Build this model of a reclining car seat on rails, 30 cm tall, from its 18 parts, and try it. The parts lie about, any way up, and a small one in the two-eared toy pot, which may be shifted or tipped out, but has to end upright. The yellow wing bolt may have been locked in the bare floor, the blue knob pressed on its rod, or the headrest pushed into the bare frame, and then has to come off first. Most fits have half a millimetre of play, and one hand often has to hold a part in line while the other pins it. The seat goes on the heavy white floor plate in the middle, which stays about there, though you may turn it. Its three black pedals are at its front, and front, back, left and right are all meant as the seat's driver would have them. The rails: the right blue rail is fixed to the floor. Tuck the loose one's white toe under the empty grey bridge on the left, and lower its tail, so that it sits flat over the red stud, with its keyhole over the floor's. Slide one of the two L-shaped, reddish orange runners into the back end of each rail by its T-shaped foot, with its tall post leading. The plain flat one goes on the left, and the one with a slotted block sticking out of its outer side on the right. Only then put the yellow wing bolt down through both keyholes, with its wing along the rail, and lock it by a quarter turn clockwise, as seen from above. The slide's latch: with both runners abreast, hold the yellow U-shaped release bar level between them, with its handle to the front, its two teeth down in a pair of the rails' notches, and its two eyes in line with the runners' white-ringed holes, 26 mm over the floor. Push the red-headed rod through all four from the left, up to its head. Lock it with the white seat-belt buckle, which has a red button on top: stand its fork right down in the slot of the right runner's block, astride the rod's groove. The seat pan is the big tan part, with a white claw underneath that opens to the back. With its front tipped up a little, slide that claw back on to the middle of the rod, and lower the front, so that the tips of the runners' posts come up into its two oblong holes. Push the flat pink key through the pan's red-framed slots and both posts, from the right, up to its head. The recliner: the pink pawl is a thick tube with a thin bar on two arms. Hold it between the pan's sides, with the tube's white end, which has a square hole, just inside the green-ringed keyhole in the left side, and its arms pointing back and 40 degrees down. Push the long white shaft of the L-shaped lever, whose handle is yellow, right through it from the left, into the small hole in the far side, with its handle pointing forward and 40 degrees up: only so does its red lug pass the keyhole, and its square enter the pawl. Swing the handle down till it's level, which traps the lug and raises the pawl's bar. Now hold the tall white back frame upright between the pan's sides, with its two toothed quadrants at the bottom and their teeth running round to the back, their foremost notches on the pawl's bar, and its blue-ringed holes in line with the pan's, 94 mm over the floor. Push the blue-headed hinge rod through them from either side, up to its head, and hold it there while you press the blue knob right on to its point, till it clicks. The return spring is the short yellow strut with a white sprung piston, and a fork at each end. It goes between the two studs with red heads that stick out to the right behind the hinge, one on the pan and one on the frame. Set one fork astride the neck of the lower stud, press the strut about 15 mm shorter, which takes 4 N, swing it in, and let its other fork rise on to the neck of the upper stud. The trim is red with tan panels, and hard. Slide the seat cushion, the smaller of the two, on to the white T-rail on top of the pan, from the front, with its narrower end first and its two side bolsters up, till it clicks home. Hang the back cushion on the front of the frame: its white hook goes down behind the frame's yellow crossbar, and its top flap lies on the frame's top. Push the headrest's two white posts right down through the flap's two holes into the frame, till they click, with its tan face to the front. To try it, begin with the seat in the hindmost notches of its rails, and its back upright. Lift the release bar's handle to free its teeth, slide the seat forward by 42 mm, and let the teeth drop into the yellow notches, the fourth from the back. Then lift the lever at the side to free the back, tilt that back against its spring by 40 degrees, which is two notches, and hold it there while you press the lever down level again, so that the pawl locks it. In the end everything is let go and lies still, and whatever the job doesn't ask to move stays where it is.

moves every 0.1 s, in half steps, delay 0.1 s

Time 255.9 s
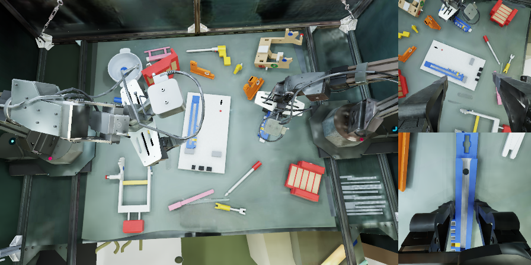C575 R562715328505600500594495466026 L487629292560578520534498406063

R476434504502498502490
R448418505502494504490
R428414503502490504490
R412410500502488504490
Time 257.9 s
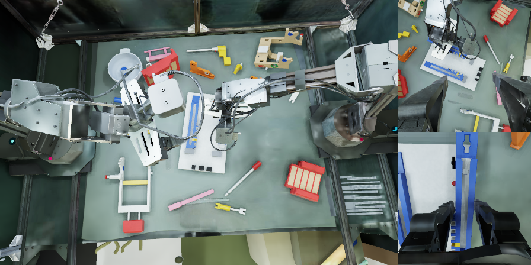C575 R518707323506600506599494489026 L487629292560578520534498406063

R476508493500498508490
R480506493500498506490
R480502493500498506490
R484504493
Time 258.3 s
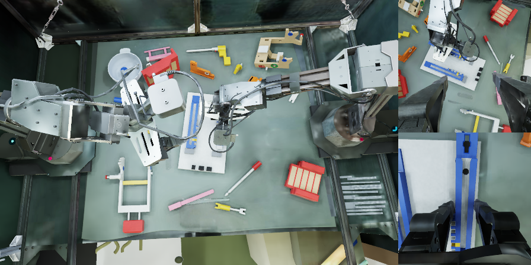C575 R517710323506600506599495489026 L487629292560578520534498406063

R484504493
R488504493
R490498493
R492496496
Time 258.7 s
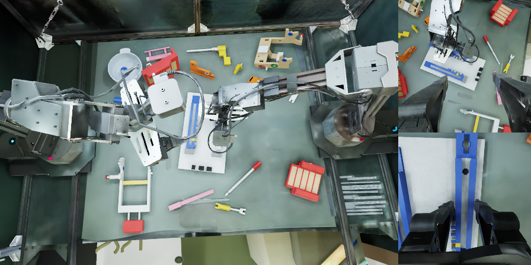C575 R516711323504600506599496490026 L487629292560578520534498406063

R494498496
R492496496
R492496496
R494494494
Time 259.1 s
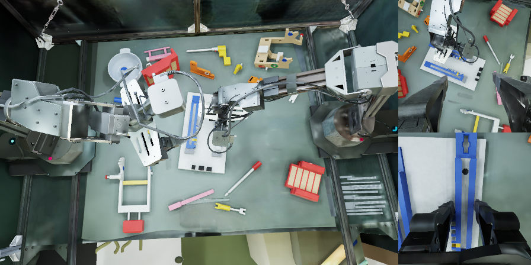C575 R516712323504600506599496490026 L487629292560578520534498406063

R492492496
R494494494
R494494496
R494494496
R494494494
R494494494
R494494496
R494494494
R494494496
R496494496
R496494498
R494494498
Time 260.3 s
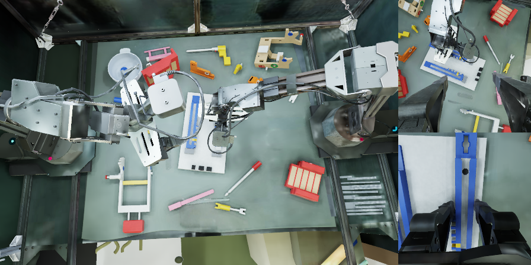C575 R516712322504600506599496490026 L487629292560578520534498406063

R496494496
R494494498
R496494498
R496494498
R496494498
R496494498
R496494498
R494494498
R496494498
R494494500
R494494498
R494494498
R496494498
R496494498
R494494498 L494506508500502496500
R494494498 L489514511502504492500
R496494498 L472532524505508484500
R496494498 L460548532505512478500
R496494498 L470536526505508484500
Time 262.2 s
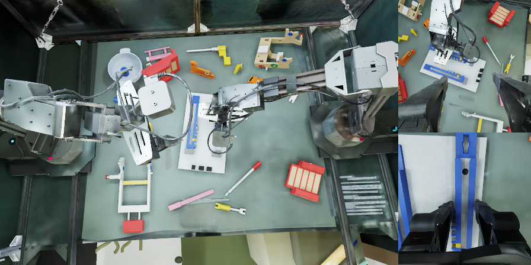C575 R516712322504600506599496490026 L482633293567572517528497404063

R496494498 L468544524505508486500
R496494498 L463558522505510486500
R496494498 L463556522505510484500
R496494498 L459558517505512484500
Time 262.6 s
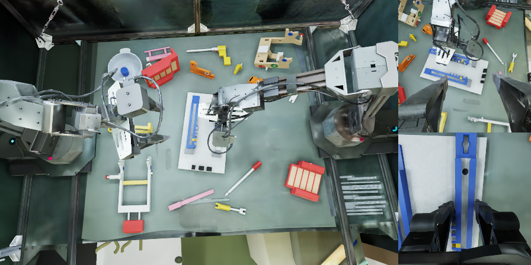C575 R516712322504600506599496490026 L476640296575564514522497402063

R496494498 L455566511503514486500
R494494498 L457566509503512488500
R496494498 L463562508503510490500
R496494498 L470556504502508492500
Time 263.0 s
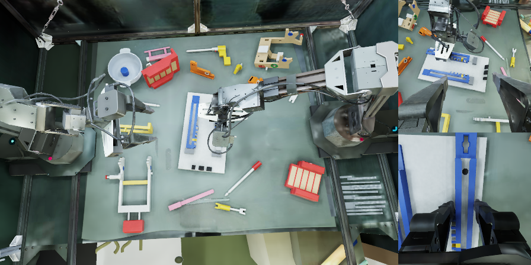C575 R516712322504600506599496490026 L468649297582556509513496401063

R496494498 L476550504502506494500
R496494498 L480542505502504496500
R496494498 L484538505500504498500
R496494498 L490530503
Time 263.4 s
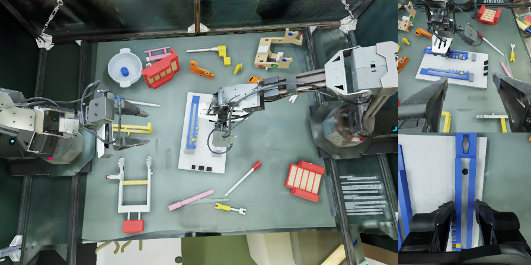C575 R516712322504600506599496490026 L464655297585552505508496400063

R496494498 L492528503
R496494498 L492528501500502502500
R496494498 L492528501
R494494498 L492528501500502502500
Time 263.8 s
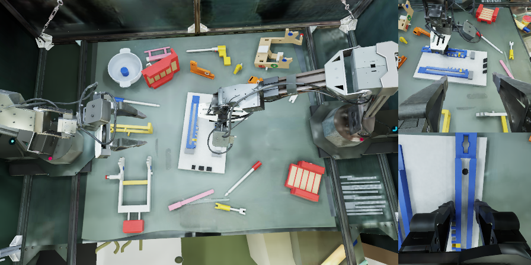C575 R516712322504600506599496490026 L462657297586551504507496400063

R496494498 L492528503
R496494498 L496522504502500502500
R496494498 L500518506
R496494498 L502516504
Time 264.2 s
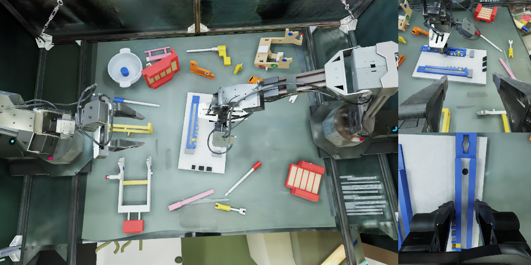C575 R516712322504600506599497490026 L461659297587550503506497400063

R496494498 L500514504
R496494498 L502516502
R496494498 L502516502
R496494500 L502516504
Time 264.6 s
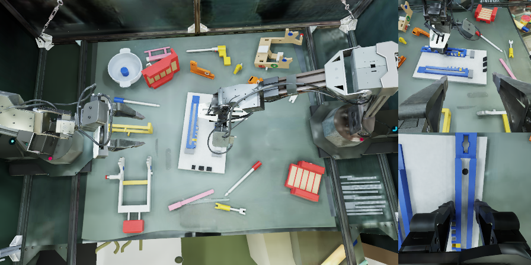C575 R515712322504600506599497490026 L461659297587549503506497400063

R496494500 L502516504
R496494500 L502516502
R496494500 L502514502
R496494500 L502514502
R496494500 L502514502
R496494500 L502514504
R496494500 L502516504
R496494500 L502516504
R496494500 L502516502
R496496500 L502514502
R496494500 L502516502
R496494500 L502514502
R496494500 L502516504
R496494500 L502516502
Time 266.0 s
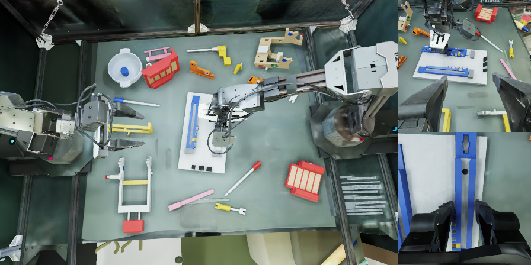C575 R515712322504600506599497490026 L461659297587549503506497400063

R496494500 L502516502
R496494500 L502516502
R496494500 L502516502
R496494500 L502516502
R496496500 L502516504
R496494500 L502516504
R496494500 L502516502
L502514502
